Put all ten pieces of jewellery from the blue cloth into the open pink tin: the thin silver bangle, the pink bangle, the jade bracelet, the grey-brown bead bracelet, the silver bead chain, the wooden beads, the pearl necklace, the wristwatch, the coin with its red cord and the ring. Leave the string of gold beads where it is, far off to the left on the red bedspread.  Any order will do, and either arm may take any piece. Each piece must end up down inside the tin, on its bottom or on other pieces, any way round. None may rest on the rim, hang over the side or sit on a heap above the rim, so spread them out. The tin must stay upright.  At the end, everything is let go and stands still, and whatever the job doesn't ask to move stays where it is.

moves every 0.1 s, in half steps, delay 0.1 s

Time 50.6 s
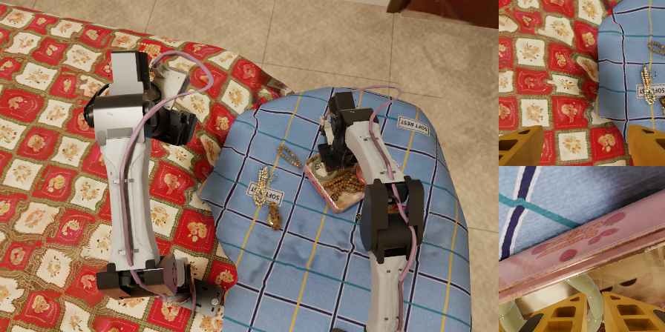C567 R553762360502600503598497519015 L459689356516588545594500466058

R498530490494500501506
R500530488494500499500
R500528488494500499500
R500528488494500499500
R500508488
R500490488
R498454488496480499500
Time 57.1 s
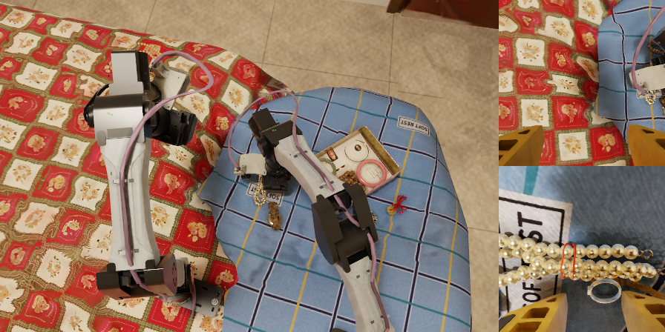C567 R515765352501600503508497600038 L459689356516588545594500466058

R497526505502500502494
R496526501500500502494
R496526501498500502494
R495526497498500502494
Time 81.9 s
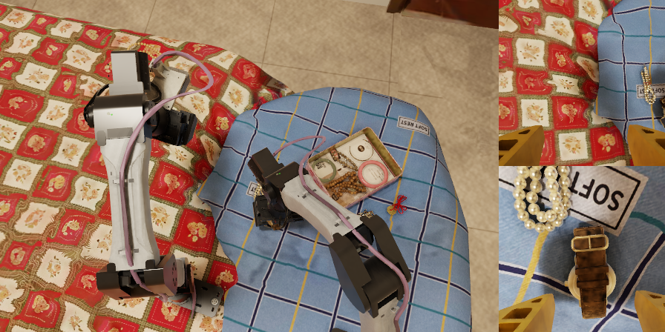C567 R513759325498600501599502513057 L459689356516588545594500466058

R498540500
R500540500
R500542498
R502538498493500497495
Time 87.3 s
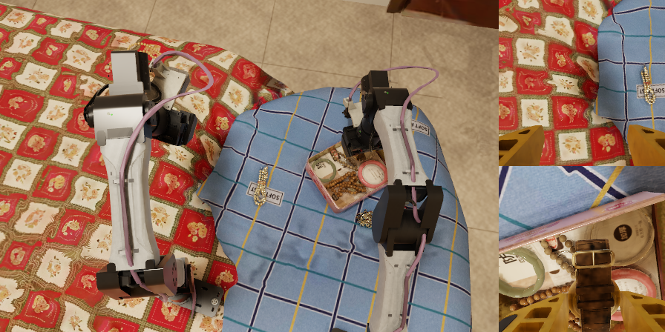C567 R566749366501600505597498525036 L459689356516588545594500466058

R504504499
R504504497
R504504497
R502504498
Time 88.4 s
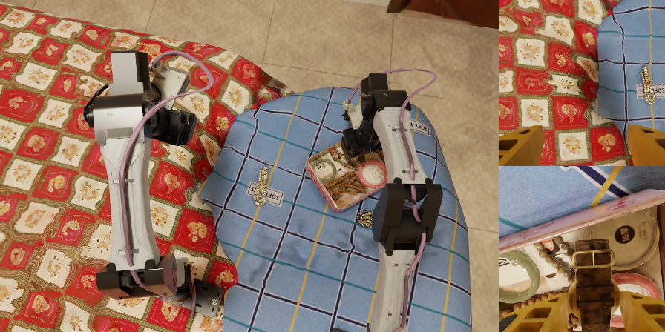C567 R567753366501600503597498525036 L459689356516588545594500466058

R501544504
R502534508
R501532506
R500530502
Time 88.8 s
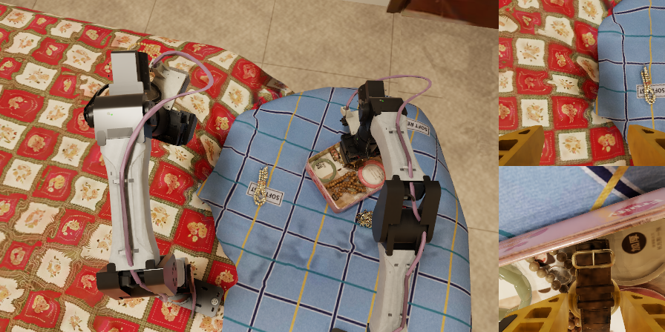C567 R567758366501600504597498525036 L459689356516588545594500466058

R500528500
R500522498500500500514
R499518496500500500511
R501514494498500500506
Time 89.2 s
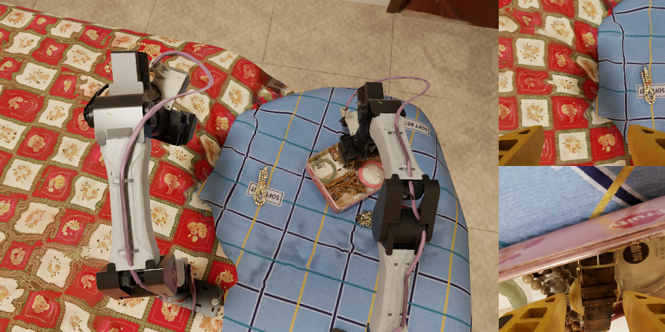C567 R567761367501600505597498525048 L459689356516588545594500466058

R501512494
R499508496
R499508496
R499494494
R499478496
R491448494498502500500
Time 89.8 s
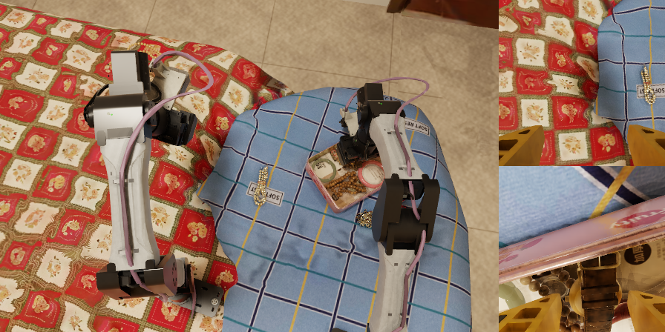C567 R567761366501600504597498525047 L459689356516588545594500466058

R482420493500506500500
R447406482498512502500
R418402468497518505500
R374416454497522507500
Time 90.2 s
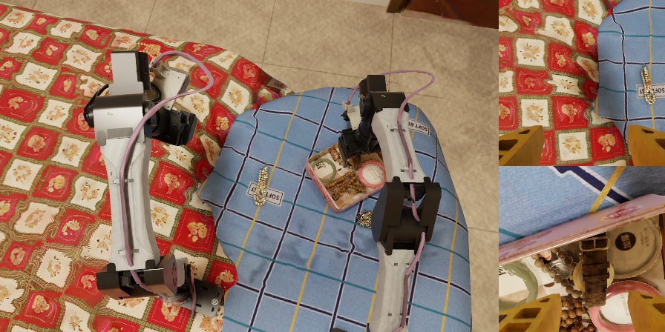C567 R564752366502600503598498521047 L459689356516588545594500466058

R345424448500524508500
R336440445500530510500
R338460443498536511500
R346478443496540511500
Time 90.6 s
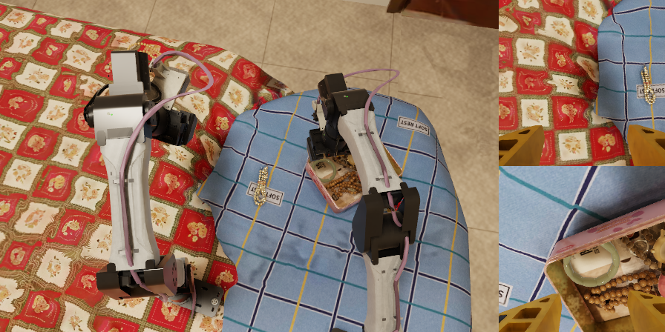C567 R542745360501600503599499516047 L459689356516588545594500466058

R352486446496540511500
R365494450496538511500
R377504455498534511500
R401524467498530509500
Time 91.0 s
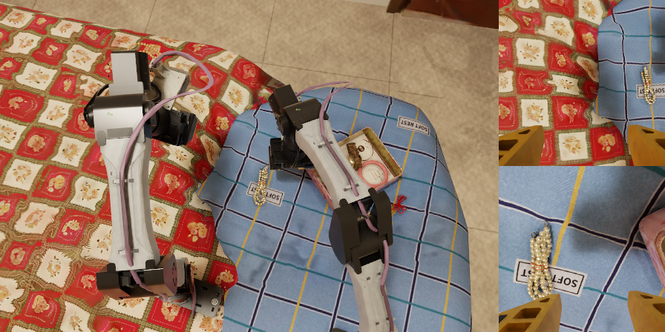C567 R516745352498600501600502502047 L459689356516588545594500466058

R420546475498528509500
R447562482497522507500
R465572489497518505500
R476566495497512505500
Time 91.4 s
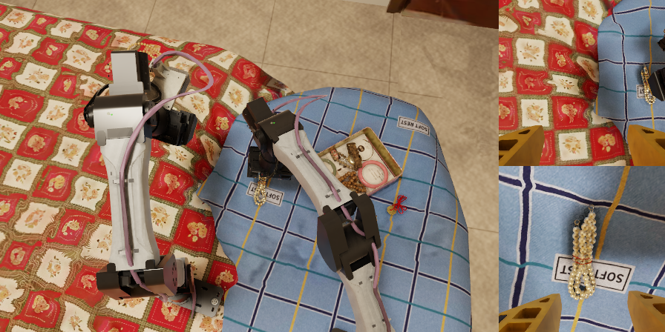C567 R507751349496600501600504493047 L459689356516588545594500466058

R482554500499508504500
R483536497501506504500
R485522495
R486514493
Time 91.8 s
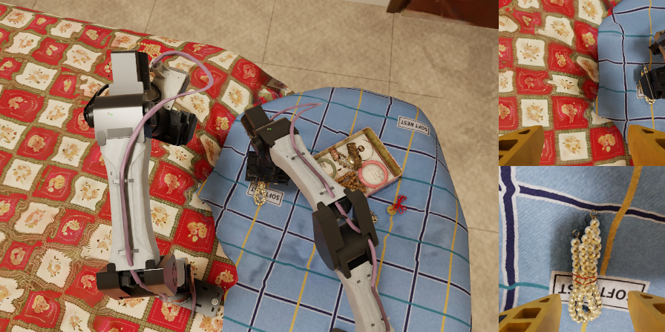C567 R507757350496600501599504490047 L459689356516588545594500466058

R486510493
R488510490
R487510488
R489510488
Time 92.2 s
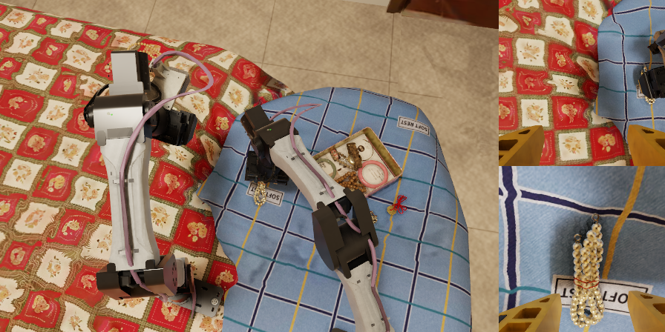C567 R507757350495600502599505490047 L459689356516588545594500466058

R489510488
R489510488
R489510488
R489510488
R489510488
R489510488
R489510488
R489508488
R492506491
R497502496
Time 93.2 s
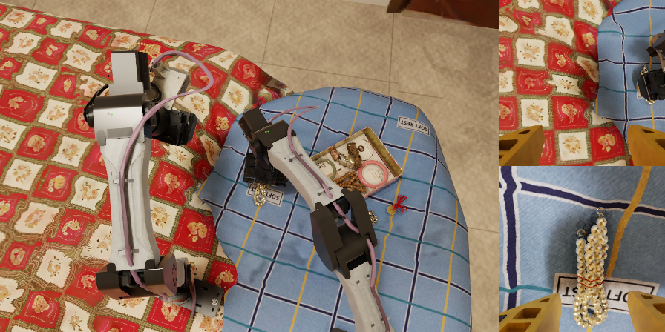C567 R505758349495600501599505489047 L459689356516588545594500466058

hold
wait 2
R502508500
R502514498
R502520500
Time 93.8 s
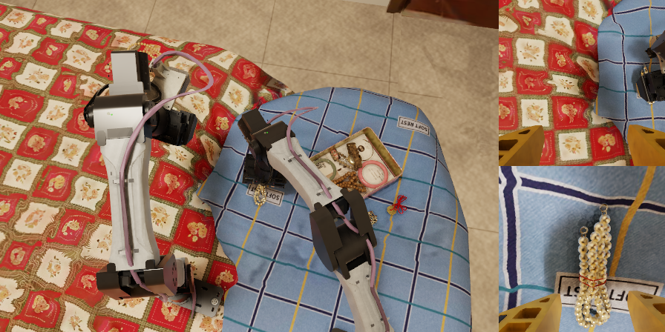C567 R505759348495600501599505489047 L459689356516588545594500466058

R500524502
R499526504
R499530504
R498532502
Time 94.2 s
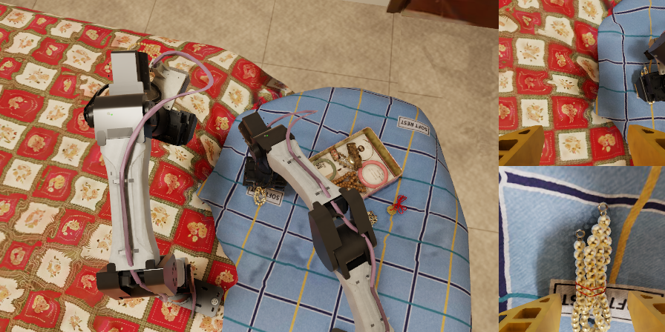C567 R505762348495600501599505489047 L459689356516588545594500466058

R500530502
R499520504500500500495
R500520502500500500495
R502520502500500500494
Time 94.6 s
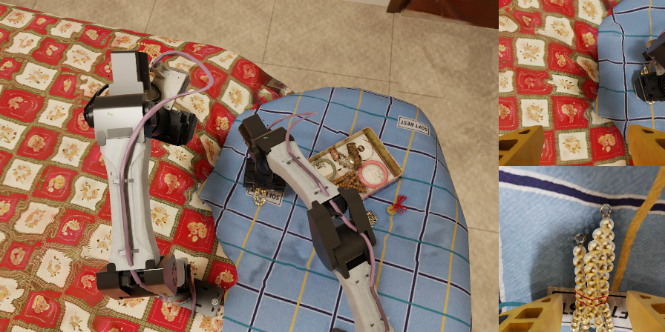C567 R505764348494600501599507489043 L459689356516588545594500466058

R504520499498500498494
R504520499500500498494
R506520499499500496494
R508520498499500496494
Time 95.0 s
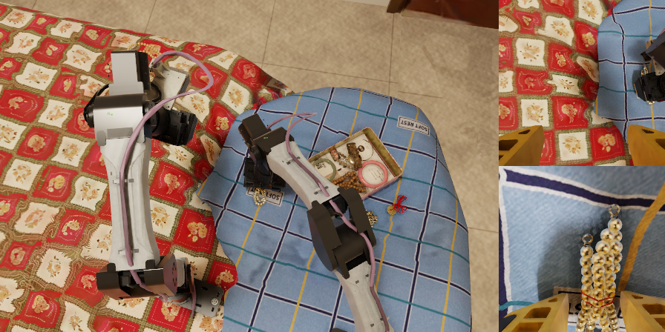C567 R504764348492600501599508489036 L459689356516588545594500466058

R510520498499500494494
R512520498499502494494
R514520497498502492494
R516520497498502492494
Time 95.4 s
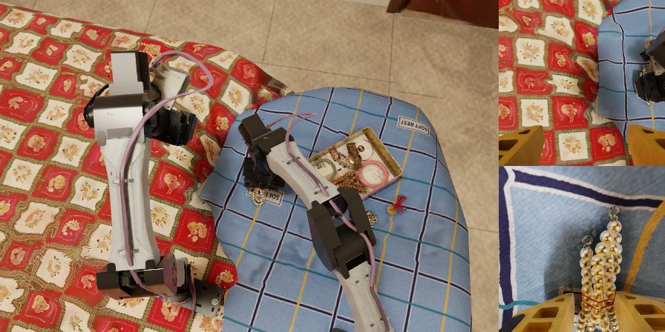C567 R503764348490600501599510489027 L459689356516588545594500466058

R516520497498500490494
R518520496498500490494
R518520496498500490495
R518520498498500490495
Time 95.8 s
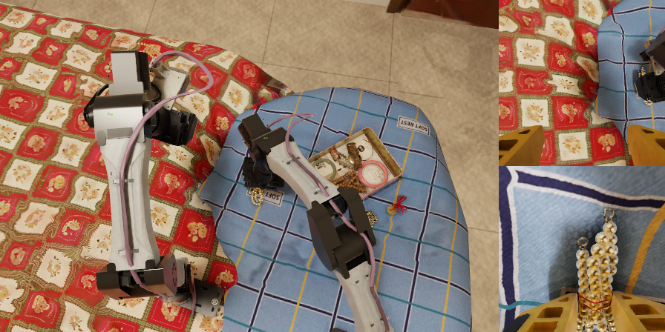C567 R503764348490599501599510489024 L459689356516588545594500466058

R518492498498500490507
R518464498498500490500
R531436502498512490500
R537410511500524492500
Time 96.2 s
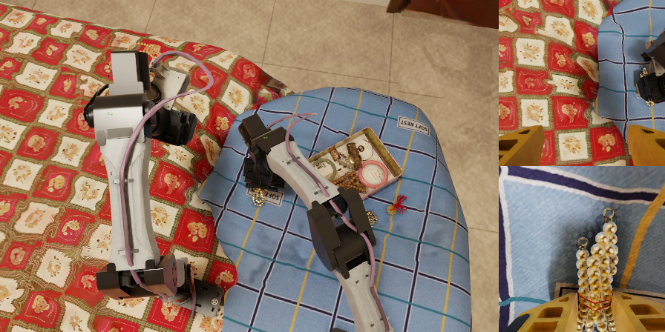C567 R504762347492600499599508488024 L459689356516588545594500466058

R573402520498548492500
R609398525498568490500
R646412534500586488500
R660422537502596487500
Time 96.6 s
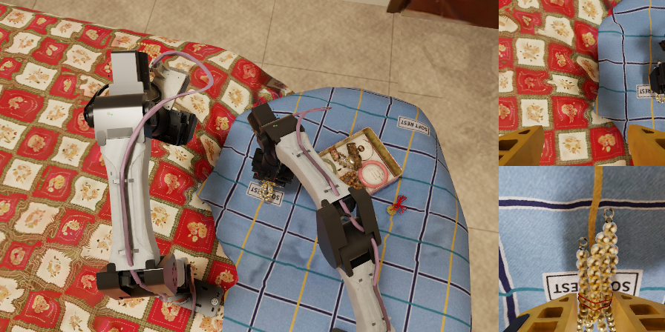C567 R515754350495600496592503462024 L459689356516588545594500466058

R650438535504592487500
R634450528504586487500
R615460524504572489500
R605462524506560491500
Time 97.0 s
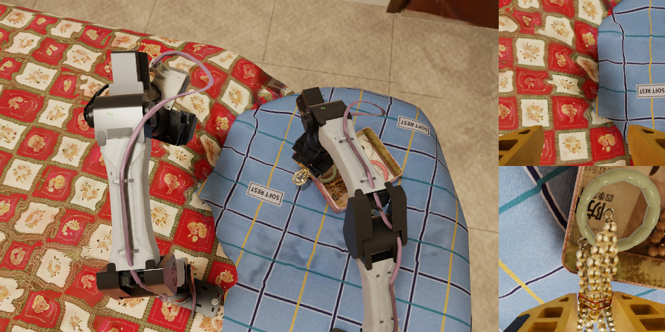C567 R536751355498600495569498428024 L459689356516588545594500466058

R588466521507542493500
R578468521509530492500
R558476517509518492500
R548482515507510493500
